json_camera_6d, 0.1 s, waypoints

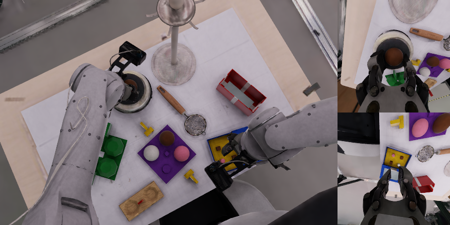R 176 115 894, -17 29 94, -57 -81 14, 19. L -120 -71 962, 16 -7 98, 84 53 -10, 48. Camera 1024, 0 -18 -98
{"right": {"position": [0.176, 0.115, 0.894], "rotation": [-0.802, 0.514, -0.306, -0.572, -0.808, 0.142], "gripper": 0.019}, "left": {"position": [-0.120, -0.071, 0.962], "rotation": [0.514, -0.845, -0.144, 0.842, 0.530, -0.102], "gripper": 0.048}}

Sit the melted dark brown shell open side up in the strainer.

{"right": {"position": [0.177, 0.115, 0.894], "rotation": [-0.802, 0.516, -0.301, -0.573, -0.807, 0.143], "gripper": 0.020}, "left": {"position": [-0.119, -0.070, 0.963], "rotation": [0.511, -0.847, -0.145, 0.845, 0.526, -0.096], "gripper": 0.042}}
